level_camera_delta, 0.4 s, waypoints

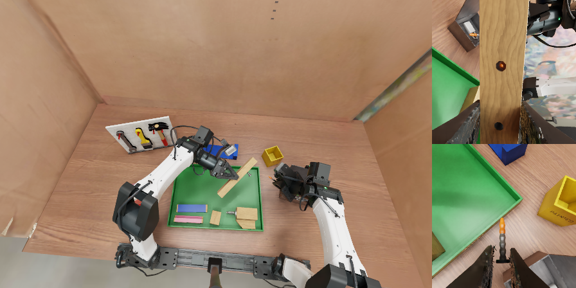R 263 743 229, -39 80 45, 69 -7 72, 13. L 75 665 231, 87 35 -36, 9 -80 -59, 39. Camera 881, 1 87 48, 100 -1 0

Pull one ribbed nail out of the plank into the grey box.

R599539493470476469497 L500500500500500500461
